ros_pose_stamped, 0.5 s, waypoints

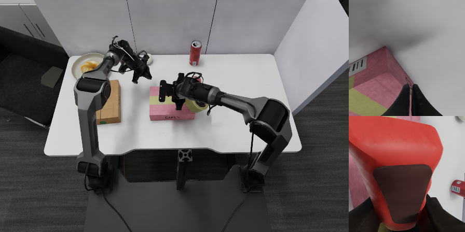R 308 2 185, 49 20 -85, 87 -8 48, 32. L 449 131 111, 4 -43 -90, 90 -37 22, 0. Camera -187 14 934, 46 -1 -89, 0 -100 1
right_pose: {position: {x: 0.3076, y: 0.0016, z: 0.1852}, orientation: {x: 0.689, y: 0.671, z: 0.253, w: 0.104}}
right_gripper: {position: 0.0322}
left_pose: {position: {x: 0.4486, y: 0.1312, z: 0.1107}, orientation: {x: 0.821, y: 0.526, z: -0.102, w: 0.198}}
left_gripper: {position: 0.0000}

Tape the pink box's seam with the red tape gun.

right_pose: {position: {x: 0.3061, y: 0.0286, z: 0.1524}, orientation: {x: 0.516, y: 0.819, z: 0.154, w: 0.199}}
right_gripper: {position: 0.0000}
left_pose: {position: {x: 0.4495, y: 0.1297, z: 0.1159}, orientation: {x: 0.821, y: 0.524, z: -0.102, w: 0.202}}
